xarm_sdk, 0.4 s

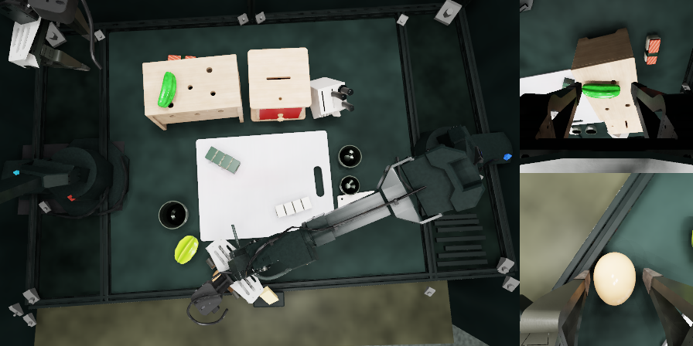R -266 120 28, -33 46 -83, 81 59 1, 55. L 199 327 245, -7 -38 -92, 98 -21 1, 54. Camera -120 19 734, 14 -1 -99, -6 -100 0
right.set_servo_cartesian([-266.2, 119.8, 27.7, 179.5, -34.4, 126.4])
right.set_gripper_position(843)
left.set_servo_cartesian([199.2, 326.8, 244.7, 179.6, 22.8, 77.9])
left.set_gripper_position(838)

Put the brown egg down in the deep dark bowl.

right.set_servo_cartesian([-265.8, 119.8, 27.6, 179.9, -34.0, 126.2])
right.set_gripper_position(689)
left.set_servo_cartesian([199.3, 326.6, 244.8, 179.5, 22.8, 77.9])
left.set_gripper_position(846)
